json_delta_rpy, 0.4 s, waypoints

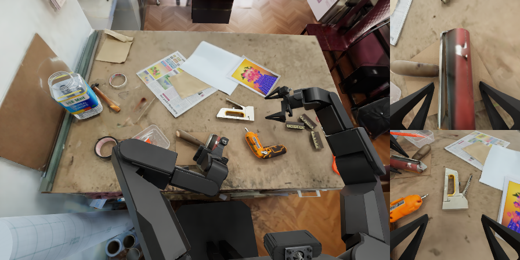R 669 -186 91, 16 75 -64, 98 -20 0, 99. L 486 90 27, 54 -1 -84, -44 -86 -27, 82. Base. Camera 292 190 765, 39 -6 -92, -7 -100 4

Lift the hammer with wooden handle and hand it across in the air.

{"right": {"position": {"x": 0.0, "y": 0.1, "z": -0.1}, "grip": 1.00}, "left": {"position": {"x": -0.9, "y": 2.3, "z": 17.9}, "rotation": {"roll": 0.5, "pitch": 1.3, "yaw": 0.7}}}
